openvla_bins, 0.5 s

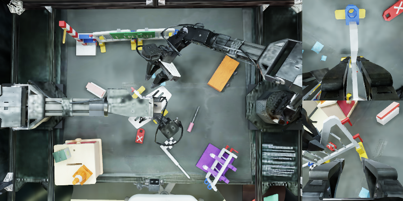R -3 -68 750, -57 65 49, -45 -75 48, 31. L -8 16 722, 2 2 100, -71 70 0, 8. Camera 853, -3 -2 -100

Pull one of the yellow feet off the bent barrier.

120 132 145 165 73 101 128 128 128 128 128 128 128 0
